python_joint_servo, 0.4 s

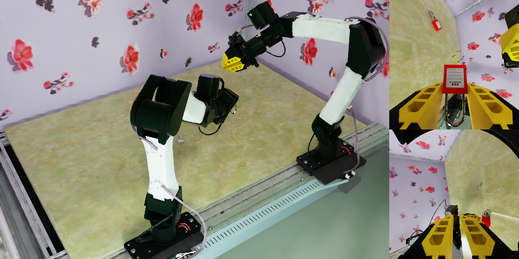R joints 15 75 66 -38 -46 49, 297 -112 267, 31 80 -51, -11 -50 -86, 10. L joints -57 86 42 22 8 -67, 226 -76 172, 39 -84 -38, -15 -46 87, 38. Camera -653 644 900, 67 -45 -59, -56 -83 0
right.servo_j([0.259, 1.302, 1.152, -0.660, -0.795, 0.851])
right.gripper.move(0.010)
left.servo_j([-1.002, 1.503, 0.732, 0.388, 0.146, -1.169])
left.gripper.move(0.038)

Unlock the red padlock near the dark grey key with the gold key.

right.servo_j([0.236, 1.584, 1.540, -1.214, -0.670, 0.628])
right.gripper.move(0.030)
left.servo_j([-1.021, 1.682, 0.746, 0.555, -0.009, -0.882])
left.gripper.move(0.000)
